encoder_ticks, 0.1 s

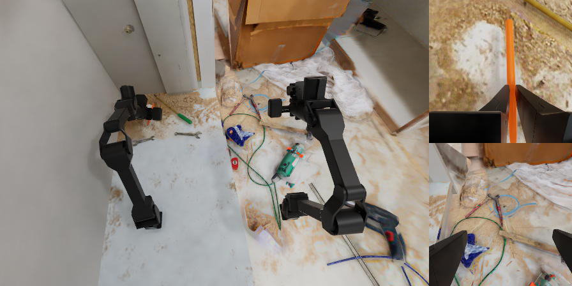R joints 1 70 74 -44 0 0, 353 -272 369, 76 2 -65, 3 -100 0, 86. L joints 10 125 92 -29 10 17, 516 341 127, 48 -10 -87, -16 -99 2, 4. Camera -97 18 951, 46 -1 -89, -6 -100 -2
2059,2846,2891,1544,2046,2044,86,2165,3471,3093,1715,2166,2236,4

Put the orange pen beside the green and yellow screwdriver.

2059,2846,2891,1544,2046,2044,86,2168,3484,3076,1743,2164,2241,0
